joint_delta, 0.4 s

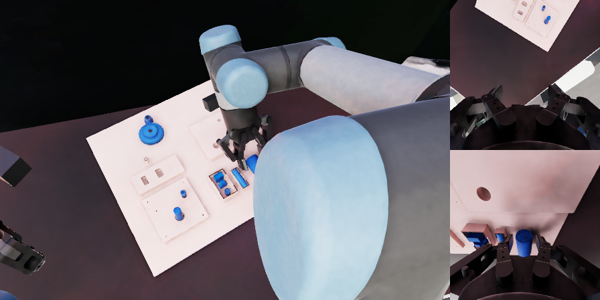R joints -179 -60 96 -98 -99 -17, 501 -150 33, -47 -16 -87, 33 -94 -1, 44. L joints -204 -116 117 -89 -91 19, 328 248 289, -3 0 -100, -68 -74 2, 85. Camera 154 2 753, 47 -11 -88, -23 -97 0

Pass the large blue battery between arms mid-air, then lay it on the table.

R501504498502498504460
